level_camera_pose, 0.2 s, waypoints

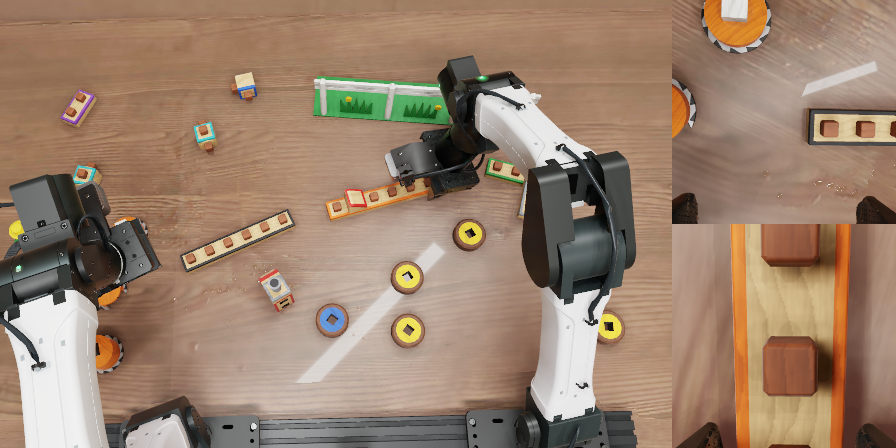R 156 887 385, -25 97 -9, -29 1 96, 47. L -281 738 214, -3 93 37, 90 -14 42, 58. Camera 903, 0 94 33, 100 0 0
R539722346475597491471501596047 L430685303497593537590486542058

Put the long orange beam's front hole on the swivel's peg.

R539721347476597492471501596041
